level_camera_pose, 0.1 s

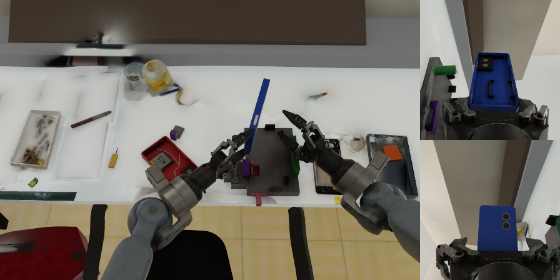R 165 825 585, -70 -5 71, 3 99 10, 100. L 94 836 542, 75 -5 66, 2 -99 -10, 84. Camera 965, 0 84 54, 100 0 0
R541706396430495571503599510100 L524709386575495566502401490084

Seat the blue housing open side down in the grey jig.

R537707399432491573498599510100 L524708386575494566501401490043
